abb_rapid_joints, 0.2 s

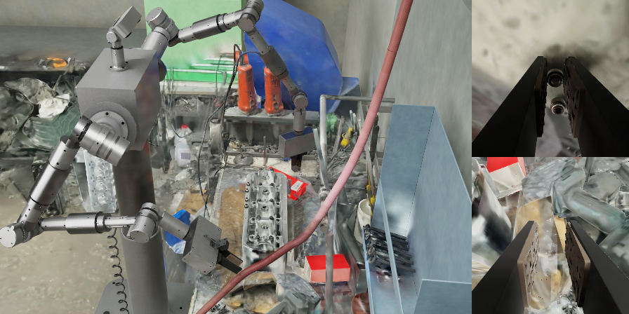R joints 61 -105 -69 -132 32 54 -10, 372 -437 157, 78 2 -62, 0 -100 -2, 19. L joints -30 86 83 -85 -30 -34 69, 539 259 17, 0 0 -100, 84 55 0, 12. Camera 487 -1560 1301, -9 82 -56, 99 10 0
T_ROB_R: MoveAbsJ [60.5,-104.6,-68.8,-132.4,32.2,53.5,-9.8], vmax, fine, tool0;
T_ROB_R: g_MoveTo 18.9;
T_ROB_L: MoveAbsJ [-30.4,86.1,83.2,-85.1,-29.7,-34.0,69.2], vmax, fine, tool0;
T_ROB_L: g_MoveTo 11.7;

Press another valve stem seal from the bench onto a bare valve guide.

T_ROB_R: g_MoveTo 19.4;
T_ROB_L: g_MoveTo 4.3;
